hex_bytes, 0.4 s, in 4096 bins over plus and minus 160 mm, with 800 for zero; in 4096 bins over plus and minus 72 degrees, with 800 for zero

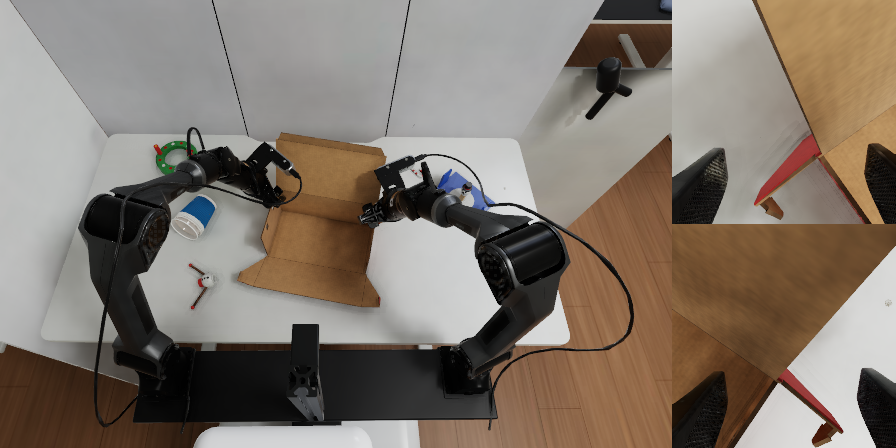R 121 837 492, -19 89 41, 91 0 41, 72. L -151 832 546, 33 89 32, 71 -1 -71, 76. Camera 933, 1 88 48, 100 -1 0

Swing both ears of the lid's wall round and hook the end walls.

7DA76F8007957FC8C36827E088D81586180972F676
